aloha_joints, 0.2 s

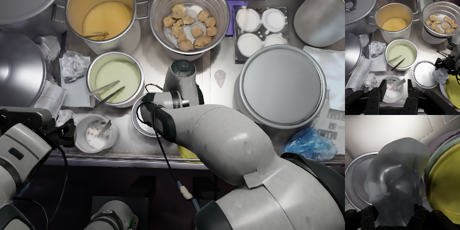R joints 16 28 8 -128 16 145 41, 436 23 206, -22 14 -97, -53 -85 0, 61. L joints 14 -65 -2 -163 -9 126 17, 345 274 592, 48 1 -88, -2 -100 -3, 44. Camera 307 -11 1113, 13 2 -99, 3 -100 -1
[0.251, -1.129, -0.042, -2.847, -0.158, 2.201, 0.301, 0.49, 0.283, 0.484, 0.144, -2.231, 0.276, 2.536, 0.723, 0.68]

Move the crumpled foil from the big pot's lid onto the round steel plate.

[0.251, -1.129, -0.042, -2.847, -0.158, 2.201, 0.301, 0.50, 0.323, 0.512, 0.160, -2.204, 0.269, 2.548, 0.763, 0.23]
